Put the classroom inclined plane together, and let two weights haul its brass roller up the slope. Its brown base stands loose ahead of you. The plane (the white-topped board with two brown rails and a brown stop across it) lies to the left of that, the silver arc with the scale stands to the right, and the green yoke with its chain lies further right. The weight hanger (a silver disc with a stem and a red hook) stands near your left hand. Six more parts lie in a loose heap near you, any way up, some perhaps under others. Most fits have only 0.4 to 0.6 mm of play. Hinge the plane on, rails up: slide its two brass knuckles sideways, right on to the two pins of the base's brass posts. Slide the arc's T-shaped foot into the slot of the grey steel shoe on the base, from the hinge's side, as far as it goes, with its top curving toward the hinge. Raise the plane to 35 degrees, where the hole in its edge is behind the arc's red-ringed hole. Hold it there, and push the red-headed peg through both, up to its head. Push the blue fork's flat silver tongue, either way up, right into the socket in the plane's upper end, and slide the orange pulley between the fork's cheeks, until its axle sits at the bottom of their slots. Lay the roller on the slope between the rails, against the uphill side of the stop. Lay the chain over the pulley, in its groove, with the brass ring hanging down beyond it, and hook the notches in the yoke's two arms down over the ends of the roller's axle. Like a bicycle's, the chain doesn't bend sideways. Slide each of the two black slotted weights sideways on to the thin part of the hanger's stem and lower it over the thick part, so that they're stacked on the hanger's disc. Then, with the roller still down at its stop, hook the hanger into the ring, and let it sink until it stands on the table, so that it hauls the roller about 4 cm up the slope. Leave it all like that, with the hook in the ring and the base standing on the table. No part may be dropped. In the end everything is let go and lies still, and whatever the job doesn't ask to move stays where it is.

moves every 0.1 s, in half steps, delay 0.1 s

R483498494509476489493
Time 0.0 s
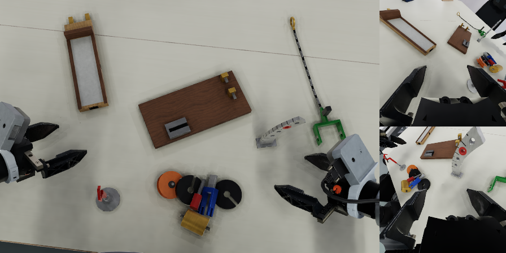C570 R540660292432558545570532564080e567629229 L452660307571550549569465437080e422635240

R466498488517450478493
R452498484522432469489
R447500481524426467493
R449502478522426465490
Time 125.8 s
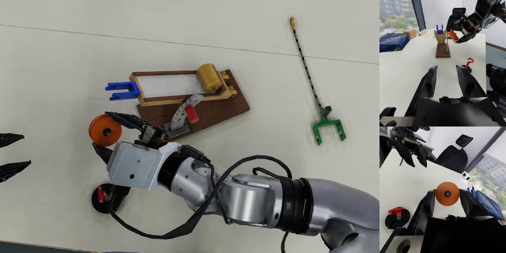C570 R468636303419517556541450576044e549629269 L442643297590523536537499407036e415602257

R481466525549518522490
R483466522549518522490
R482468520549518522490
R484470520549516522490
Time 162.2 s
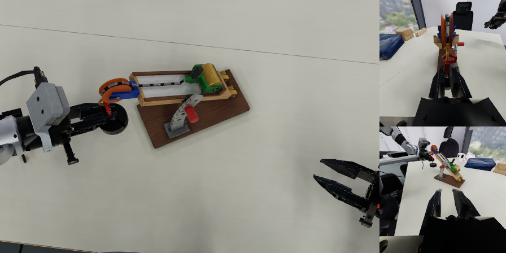C570 R545644289414518548549500587021e566630226 L472648314589527538539500408007e419606268

L502526500
L500532498
L500534498
L498536498
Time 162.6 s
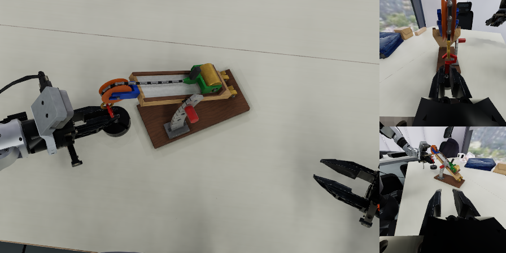C570 R545644289414518548549500587021e566630226 L472651314589526538539500408007e420610269

L499538496
L498538496
L498530496
L498526496
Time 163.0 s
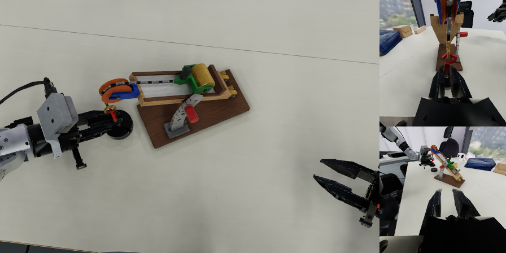C570 R545644289414518548549500587021e566630226 L473656314589525538539501408007e422614270

L497526494
L497528494
L497522494
L498520496
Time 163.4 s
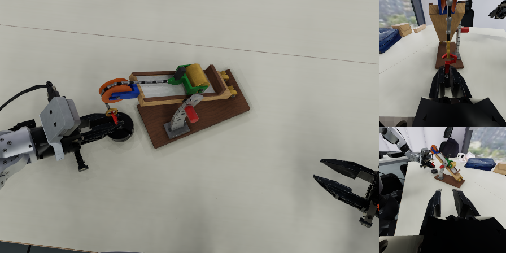C570 R545644289414518548549500587021e566630226 L472659314589525538539501408007e423616270

L498518496
L497516494
L497512494
L499508494
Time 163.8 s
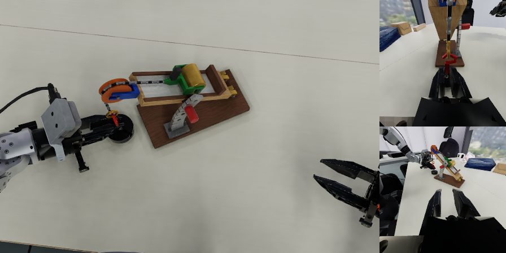C570 R545644289414518548549500587021e566630226 L472660314589525538539501408007e423618270

L499508494
L499508494
L497508494
L497508494
L499508496
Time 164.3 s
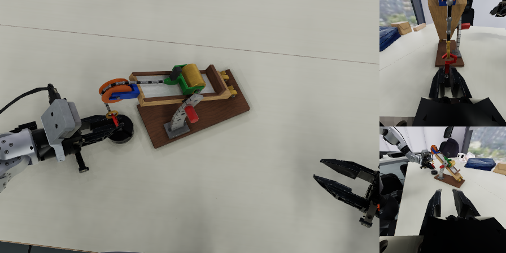C570 R545644289414518548549500587021e566630226 L472661314589525538539501408007e423618270

L500506498
L500504498
hold
hold
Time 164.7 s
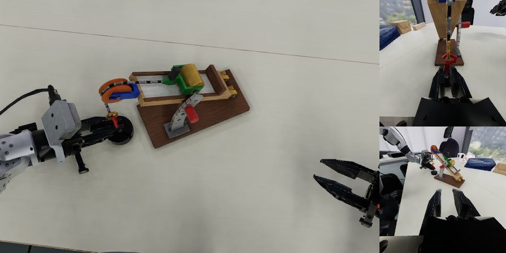C570 R545644289414518548549500587021e566630226 L472661314589526538539500408007e423618270

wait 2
L500500500500500500520
L500500500500500500520
L500498500500500500515
hold
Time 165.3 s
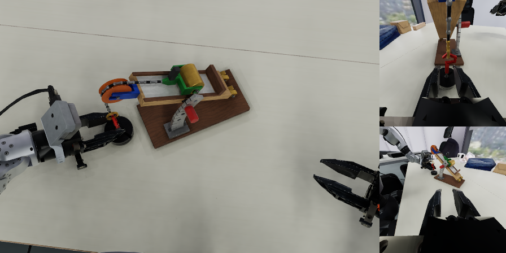C570 R545644289414518548549500587021e566630226 L472661314589526538539500408024e423618270

L481494492
L460490485
L451484480
L458482483
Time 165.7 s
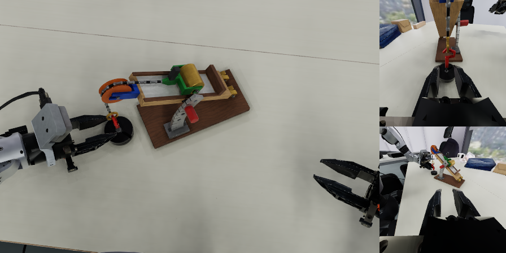C570 R545644289414518548549500587021e566630226 L467661312588528538539500408025e422617269

L472484489
L483488494
L492492499
L496496501
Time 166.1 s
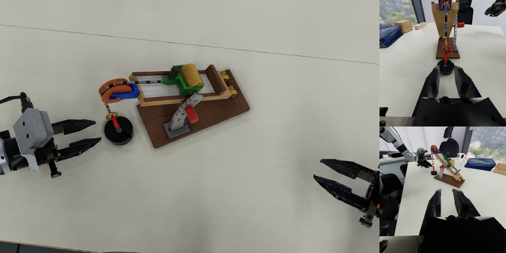C570 R545644289414518548549500587021e566630226 L463659310589527537539500408025e420615266

hold
hold
hold
hold
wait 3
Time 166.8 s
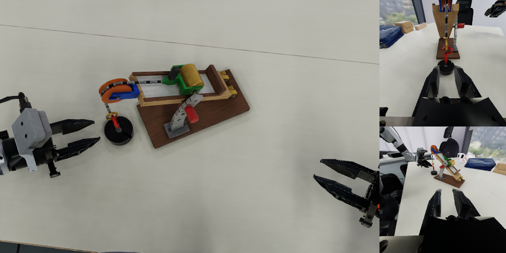C570 R545644289414518548549500587021e566630226 L463659310589526538539500408025e420615266

hold
hold
hold
hold
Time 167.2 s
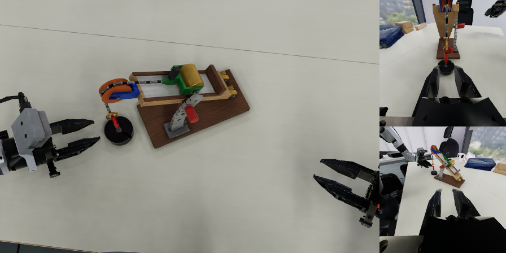C570 R545644289414518548549500587021e566630226 L463659310589526538539500408025e420615266

hold
hold
hold
hold
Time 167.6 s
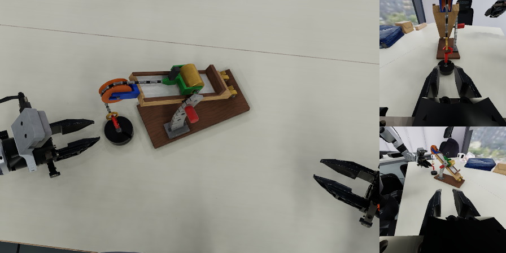C570 R545644289414518548549500587021e566630226 L463659310589526538539500408025e420615266

done
